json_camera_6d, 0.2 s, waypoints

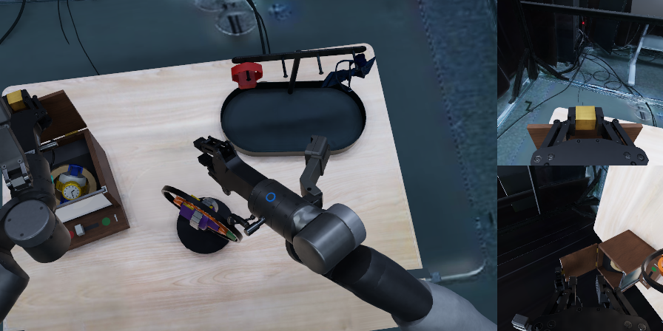R -68 -21 882, -65 -44 62, 16 72 67, 25. L -369 -104 916, -35 -75 57, 93 -34 12, 24. Camera 1121, 0 -30 -95
{"right": {"position": [-0.068, -0.021, 0.882], "rotation": [0.743, -0.535, 0.402, 0.155, 0.722, 0.674], "gripper": 0.025}, "left": {"position": [-0.369, -0.104, 0.916], "rotation": [-0.109, -0.572, -0.813, 0.932, -0.344, 0.117], "gripper": 0.024}}

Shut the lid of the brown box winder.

{"right": {"position": [-0.068, -0.021, 0.882], "rotation": [0.744, -0.535, 0.401, 0.156, 0.722, 0.675], "gripper": 0.026}, "left": {"position": [-0.360, -0.083, 0.908], "rotation": [-0.095, -0.545, -0.833, 0.932, -0.343, 0.119], "gripper": 0.020}}
